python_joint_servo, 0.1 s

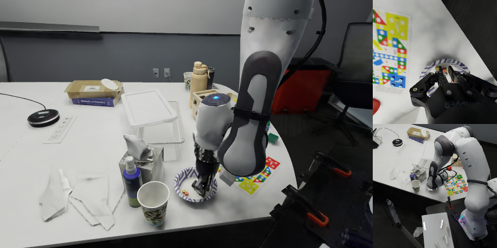R joints 19 48 -1 -133 -6 181 12, 427 150 26, 0 -1 -100, -20 98 0, 25. Camera 167 515 590, 58 -59 -56, -70 -72 4
arm.servo_j([0.332, 0.831, -0.014, -2.324, -0.112, 3.154, 0.209])
arm.gripper.move(0.025)

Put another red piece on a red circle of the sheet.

arm.servo_j([0.331, 0.831, -0.014, -2.324, -0.112, 3.155, 0.209])
arm.gripper.move(0.022)
